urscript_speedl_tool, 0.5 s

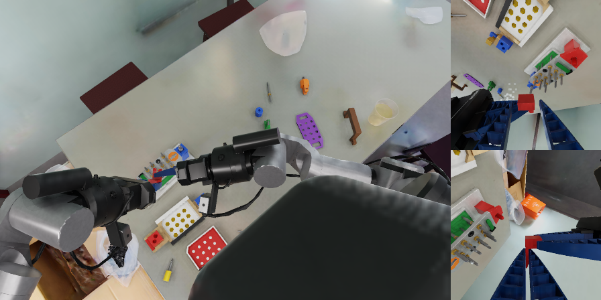R -162 696 206, -93 38 -4, -33 -86 -38, 4. L -177 684 180, 34 86 38, -94 28 20, 38. Camera 886, 0 93 36, 100 0 0

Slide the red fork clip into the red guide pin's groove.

speedl(in_tool([0.000, 0.000, 0.000, 0.00, 0.00, 0.00]), a=5) # right
rq_move(255) # right
speedl(in_tool([-0.001, 0.000, 0.024, -0.01, 0.01, 0.00]), a=5) # left
rq_move(228) # left
